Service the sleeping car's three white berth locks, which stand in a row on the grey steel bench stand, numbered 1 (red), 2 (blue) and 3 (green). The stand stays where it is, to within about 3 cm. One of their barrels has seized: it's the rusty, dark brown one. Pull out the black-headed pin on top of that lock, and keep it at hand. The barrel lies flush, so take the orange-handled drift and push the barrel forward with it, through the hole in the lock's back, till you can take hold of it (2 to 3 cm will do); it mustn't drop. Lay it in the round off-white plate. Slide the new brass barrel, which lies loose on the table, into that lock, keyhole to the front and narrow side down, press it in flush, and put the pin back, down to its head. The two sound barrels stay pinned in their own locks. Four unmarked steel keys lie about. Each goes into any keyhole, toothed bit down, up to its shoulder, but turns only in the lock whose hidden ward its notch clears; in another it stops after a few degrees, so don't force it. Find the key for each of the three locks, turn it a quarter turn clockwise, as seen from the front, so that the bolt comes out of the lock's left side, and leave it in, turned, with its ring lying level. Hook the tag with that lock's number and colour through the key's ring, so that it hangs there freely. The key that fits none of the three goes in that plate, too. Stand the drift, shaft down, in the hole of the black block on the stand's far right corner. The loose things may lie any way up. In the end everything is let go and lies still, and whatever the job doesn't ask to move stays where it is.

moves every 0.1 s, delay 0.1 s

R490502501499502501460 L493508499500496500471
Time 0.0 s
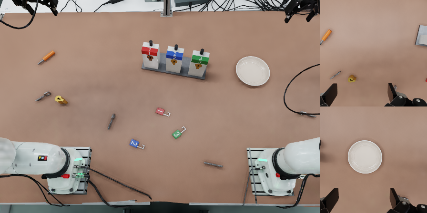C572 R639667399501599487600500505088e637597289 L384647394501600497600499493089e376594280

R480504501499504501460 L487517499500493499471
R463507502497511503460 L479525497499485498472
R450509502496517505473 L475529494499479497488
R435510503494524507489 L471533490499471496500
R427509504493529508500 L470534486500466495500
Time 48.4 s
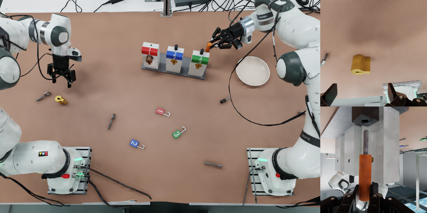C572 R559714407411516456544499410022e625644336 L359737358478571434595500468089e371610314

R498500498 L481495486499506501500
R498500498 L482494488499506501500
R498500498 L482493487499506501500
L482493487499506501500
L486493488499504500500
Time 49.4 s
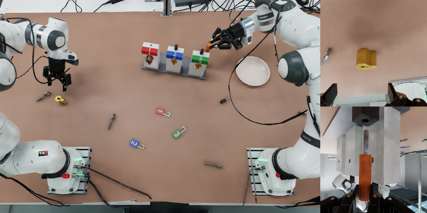C572 R558714406411518458542500409022e625641335 L354735354474571434593500463089e371608310

L501502502
L501502502
L501502502
L501502502
L501502502
L501502502
L501502502
L501502502
L501502502
L501502502
L501501502
L501500503
L501499503
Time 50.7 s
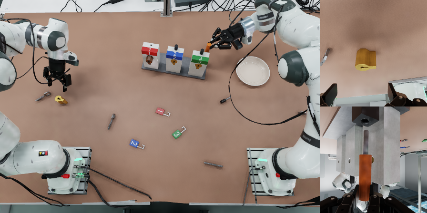C572 R558714406411518458542500409022e625641335 L354736353474571434593500463089e371608311

L501499502
hold
hold
hold
R502501501499499502490
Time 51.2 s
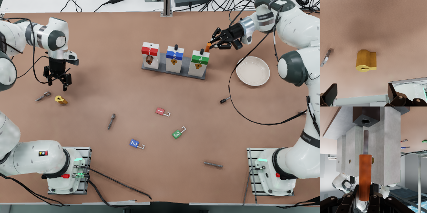C572 R558714406411518458542500409022e625641335 L354736354474571434593500463089e371608311

R504502502499499503490
R504503503499499504490
R505503504499500504490
R504502504499501504490
R503501504499501503490
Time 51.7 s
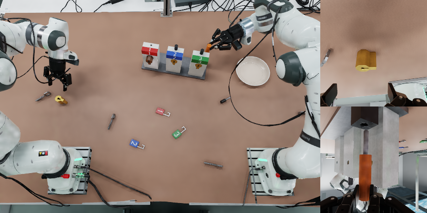C572 R559716406412516456544500410022e625644336 L354736354474571434593500463089e371608311

R502500504500502503490
R500500504500502503490
R500499504500502503490
R500500505500502503490
R500500505499502502490
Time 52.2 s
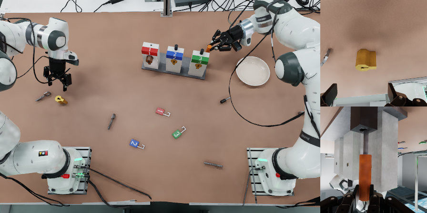C572 R559718406412516456545500411022e625646337 L354736354474571434593500463089e371608311

R500500505499502502490
R500500504499502502490
R500500504499502502490
R500500504499502502490
R500500504499502502490
R501501504499502502490
R500501503499502502490
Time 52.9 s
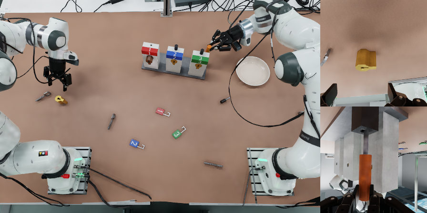C572 R559719406412516456545501411022e625646337 L354736354474571434593500463089e371608311

R500501503
R500501503
R499502503
R499502502
R499503502
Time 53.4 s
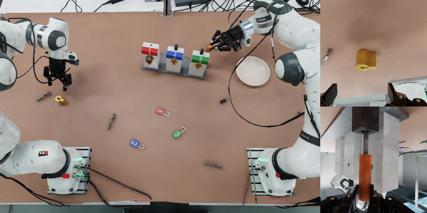C572 R560719407411514457544501410022e626647337 L354736354474571434593500463089e371608311

R499503501
R499505501
R499507500
R499506500
R499506500
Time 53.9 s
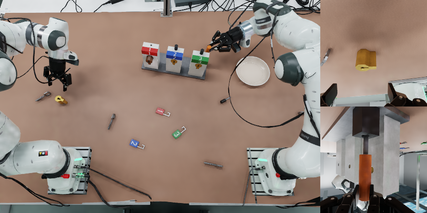C572 R560721407411514457543500410022e626648338 L354736354474571434593500463089e371608311

R499506500
R499505501
R500505501
R500505501
R500504501
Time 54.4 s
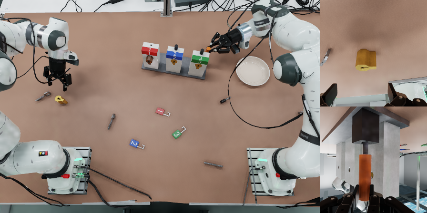C572 R559724407411514457543500410022e626650338 L354736354474571434593500463089e371608311

R500505500
R500506500
R499505500
R499506500
R500506500
